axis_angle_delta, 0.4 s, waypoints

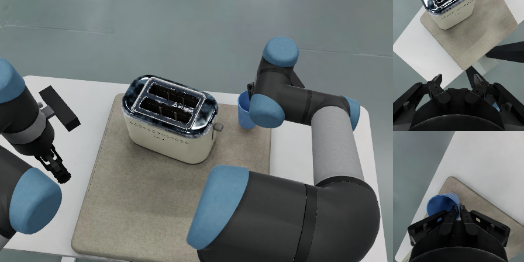R 652 -171 110, 7 6 -100, -81 -58 -9, 6. L 329 252 316, 2 0 -100, -65 -76 -1, 85. Camera 15 -94 1064, 50 8 -86, 15 -99 0

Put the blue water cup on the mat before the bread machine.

right position: 0.2 0.0 1.5; rotation: 0.53 -0.81 0.26 0.6; gripper: 0.0
